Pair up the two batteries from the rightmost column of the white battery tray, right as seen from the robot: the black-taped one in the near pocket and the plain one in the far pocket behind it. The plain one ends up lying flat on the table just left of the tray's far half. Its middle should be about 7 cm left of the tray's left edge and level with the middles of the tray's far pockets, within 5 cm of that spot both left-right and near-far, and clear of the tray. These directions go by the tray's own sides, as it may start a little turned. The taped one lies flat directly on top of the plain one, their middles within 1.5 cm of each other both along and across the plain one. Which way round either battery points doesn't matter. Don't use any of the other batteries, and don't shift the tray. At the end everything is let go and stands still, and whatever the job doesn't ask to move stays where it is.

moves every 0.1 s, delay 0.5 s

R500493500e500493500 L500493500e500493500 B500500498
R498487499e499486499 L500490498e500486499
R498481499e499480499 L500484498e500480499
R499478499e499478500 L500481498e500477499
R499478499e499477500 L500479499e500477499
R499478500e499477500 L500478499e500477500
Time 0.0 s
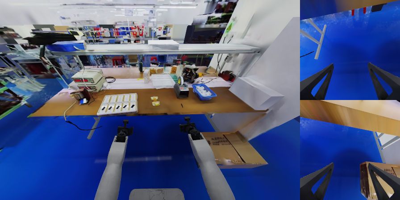C542 R582683367506560580599484505089e579654216 L439690362491565575599514500089e450654213 E500542

R499478500e499477500 L500478499e500477499
R499477500e499477500 L500479499e500477499
R499478499e499477499 L501479499e500477500
R499478499e499477499 L501479499e500477500
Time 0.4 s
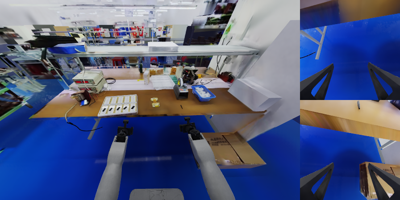C542 R585682363506560579599484505089e581653211 L442690358491565576599514499089e452654208 E500542

R499477500e500477500 L500479499e500477500
R499477500e500477500 L500478499e500477500
R499477500e499477500 L500479499e500477500
R499477500e499477500 L500478500e500477500
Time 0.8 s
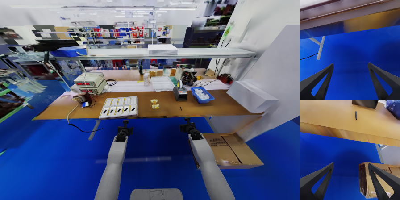C542 R584684366506560579599484504089e579655214 L440692362492565576599514499089e450656212 E500542

R499477500e499477500 L500478499e501477500
R500478500e500477500 L500478499e501477500
R500478500e500477500 L500479499e500477500
R499478500e500478499 L501479499e500477500
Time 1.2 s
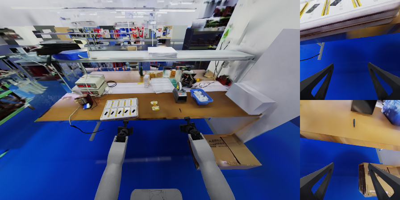C542 R587681364506560579599484505089e583652212 L444688359491565576599514500089e454652209 E500542

R499478499e499478499 L500479500e500477500
R499478499e499477499 L500479499e500477500
R499478500e499477500 L500478499e500477500
R499477500e500477500 L500478499e500477500
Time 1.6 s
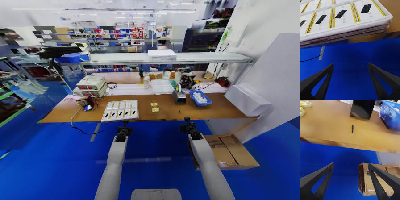C542 R588680364507560579599484504089e582651212 L445688361492565576599514498089e454652211 E500542

R500477500e500477500 L500479500e500477500
R500477500e499477500 L501479499e500477500
R499477500e499477500 L500478499e500477500
R499478500e499477500 L500479499e500477500
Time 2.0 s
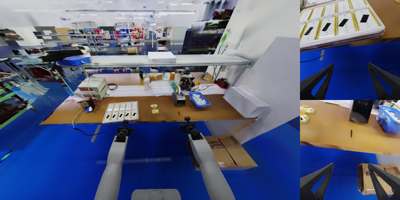C542 R586684364506560579599484505089e582655212 L442691360491565576599514499089e453655210 E500542

R499478500e500477500 L500479499e500477500
R499478500e500477500 L500478499e500477500
R500478499e500478500 L500478499e500478500
R500478499e499478499 L500479500e500478500
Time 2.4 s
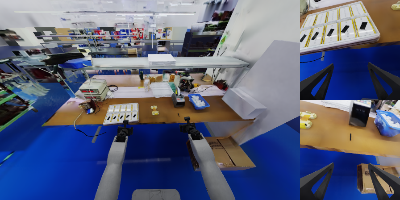C542 R584684363506560579599484504089e580655211 L441691358491565576599514499089e451655209 E500542

R499478500e499477500 L501479500e500477500
R499477500e499477500 L500478499e500477500
R499476500e500477500 L500478499e501477500
R499477500e500477500 L500479499e500477500
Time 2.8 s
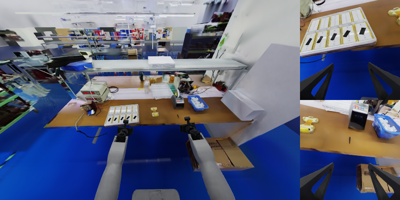C541 R584682367506560579599484505089e581653215 L441689362491565575599514500089e452653212 E500542

R500478500e499477500 L501479499e500477500
R500478500e499477500 L500478499e500477500
R499478499e499477499 L500478499e500477500
R499478499e500477499 L500479499e500477500
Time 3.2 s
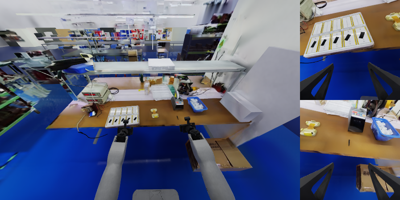C542 R584682366506560579599484505089e580653214 L440689362491565576599514499089e451653212 E500542

R499477500e500477500 L500479500e500477500
R499477500e500477500 L500479500e500477500
R499477500e499477500 L500479499e500477500
R500477500e499477500 L500478499e500477499
